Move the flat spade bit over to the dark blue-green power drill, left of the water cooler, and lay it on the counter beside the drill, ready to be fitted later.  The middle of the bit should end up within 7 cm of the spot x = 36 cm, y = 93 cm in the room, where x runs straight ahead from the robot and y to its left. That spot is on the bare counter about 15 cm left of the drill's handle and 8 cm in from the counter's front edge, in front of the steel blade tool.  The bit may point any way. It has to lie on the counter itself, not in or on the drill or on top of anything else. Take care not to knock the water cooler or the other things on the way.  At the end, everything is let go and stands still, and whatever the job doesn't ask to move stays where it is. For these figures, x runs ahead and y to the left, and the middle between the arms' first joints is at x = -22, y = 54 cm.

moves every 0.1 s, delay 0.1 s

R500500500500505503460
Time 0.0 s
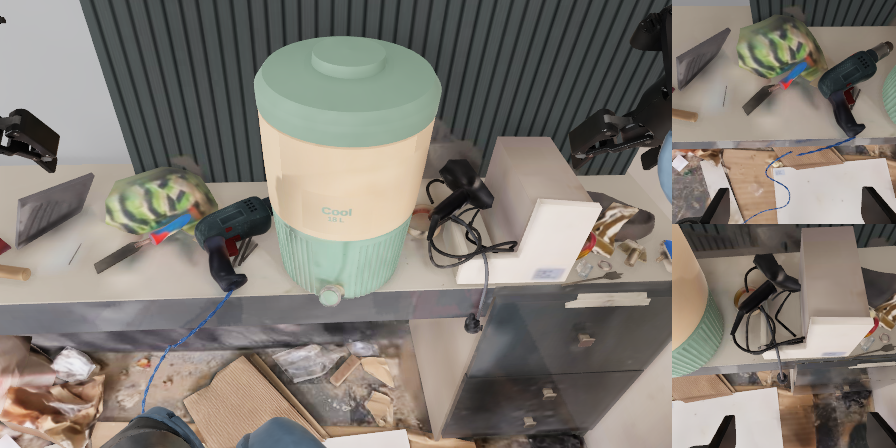C543 R589587375498587549600501501088 L406589368500588547600498504087

R500500500500510506460
R500500500500510505460
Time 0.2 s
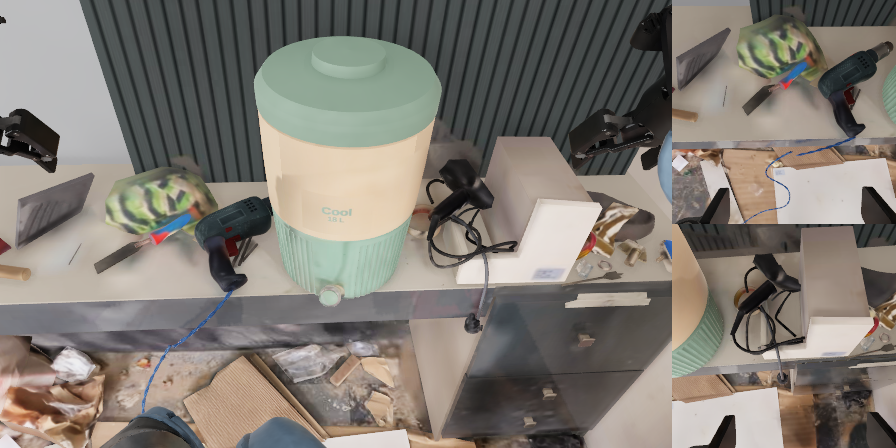C543 R589587375498587549600502500088 L406589368500588547600498504087

R500500500500508504490
R500500500500505503460
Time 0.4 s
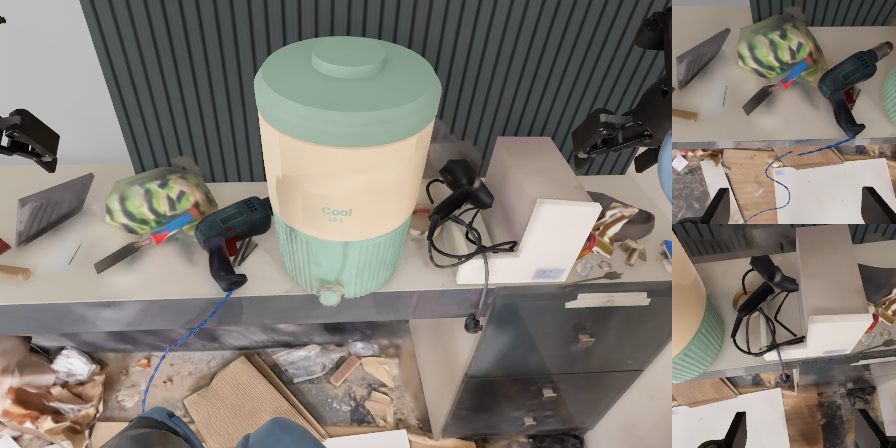C543 R589587375498587549600504496067 L406589368500588547600498504087

R500500500500502501461
R500500500500501501473
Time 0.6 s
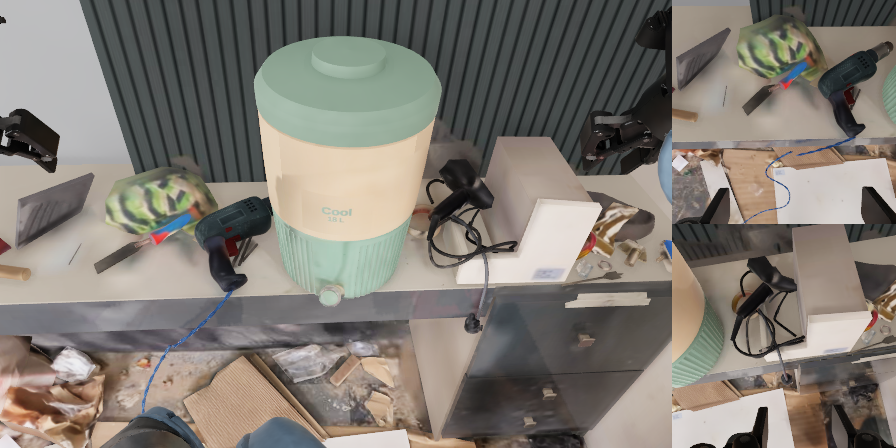C543 R589587375498587549600506493047 L406589368500588547600498504087

R500500500500501500472
R501501501499501501481
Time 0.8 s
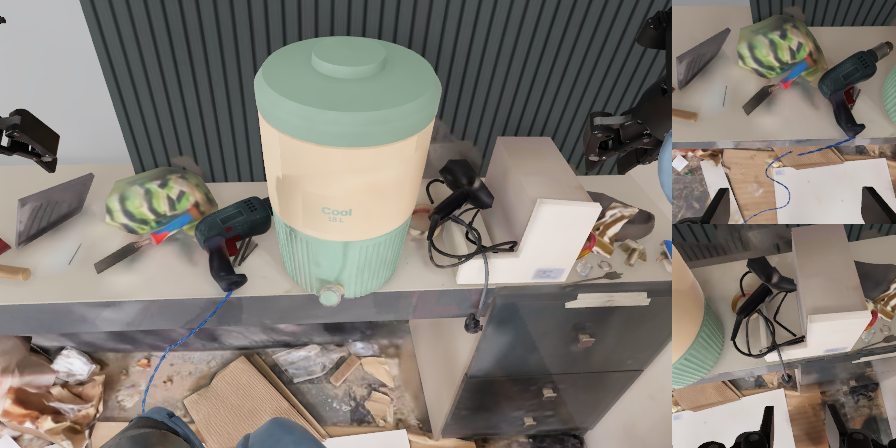C543 R589587375498587549600506493032 L406589368500588547600498504087

R502502506496503502500
R505504513492507503500
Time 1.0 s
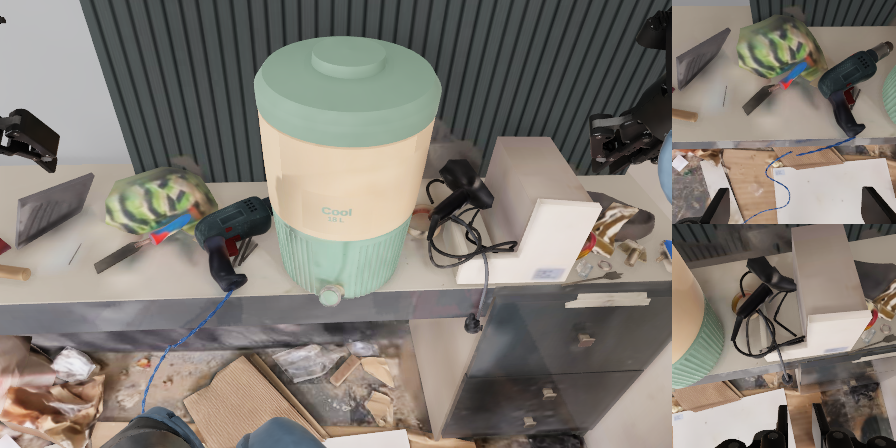C543 R589587375498587549600506493020 L406589368500588547600498504087

R508507522487511505500
R513511532482517508500
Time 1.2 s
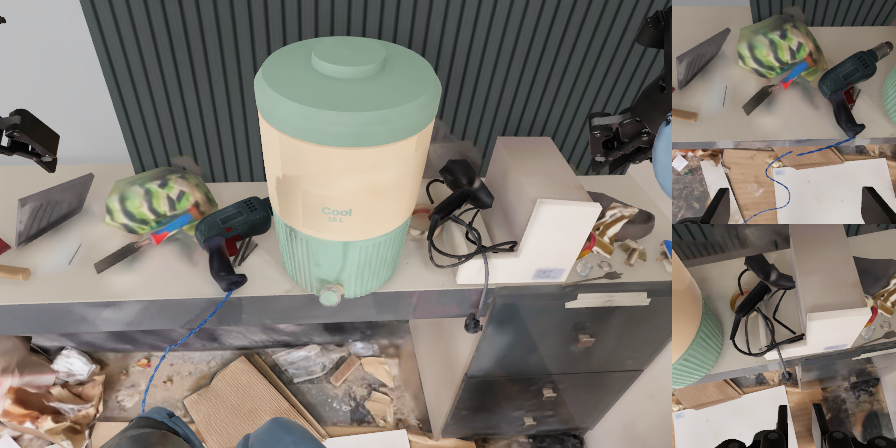C543 R589587376498588547599507490020 L406589368500588547600498504087

R519517542477522511500
R528525551473527514500
